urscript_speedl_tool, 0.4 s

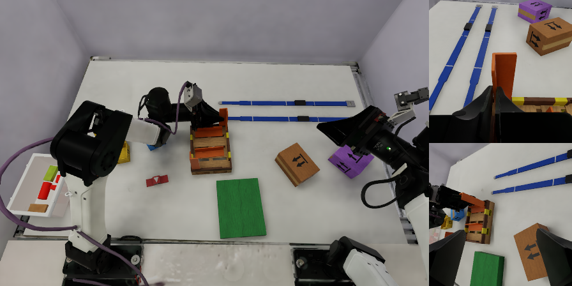R 294 490 287, -46 29 84, 74 65 17, 91. L 13 607 403, 100 0 7, 7 -3 -100, 3. Camera 706, -1 89 45, 100 1 0

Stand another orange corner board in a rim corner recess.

speedl(in_tool([0.000, 0.000, 0.000, 0.00, 0.00, 0.00]), a=5) # right
rq_move(1) # right
speedl(in_tool([-0.007, -0.001, -0.003, 0.00, 0.00, 0.00]), a=5) # left
rq_move(255) # left
